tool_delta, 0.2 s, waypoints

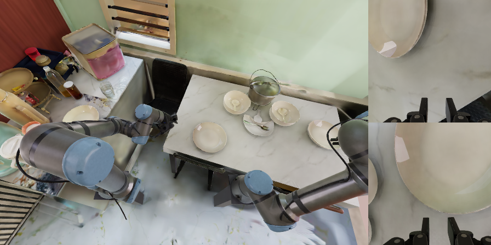R 970 908 433, -41 85 34, 61 53 -59, 25. L -40 894 543, 46 84 28, -76 54 -37, 25. Camera 1019, 2 85 52, 100 -3 0

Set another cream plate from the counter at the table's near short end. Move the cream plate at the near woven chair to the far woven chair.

R462446532500493486501 L450522481499483472501
